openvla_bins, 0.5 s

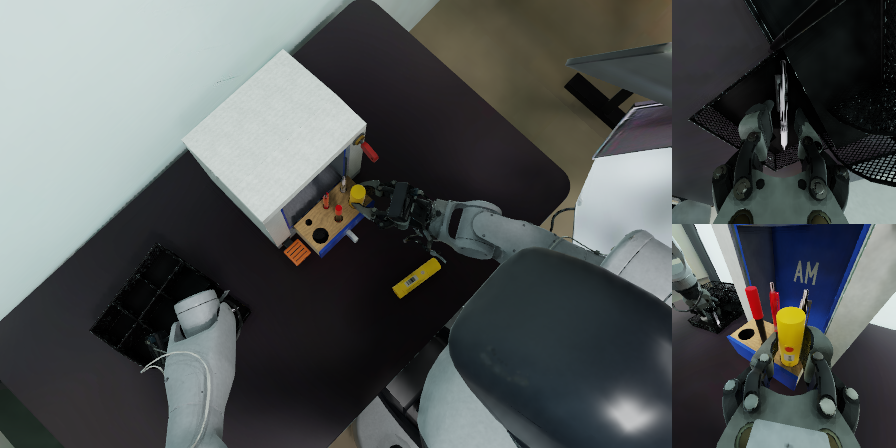R 44 -55 1196, -95 -27 13, 29 -94 18, 31. L -284 212 1298, -20 16 97, -40 -91 7, 26. Camera 1334, 0 -19 -98

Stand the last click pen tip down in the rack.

128 128 128 128 128 128 54 127 127 127 128 128 128 57
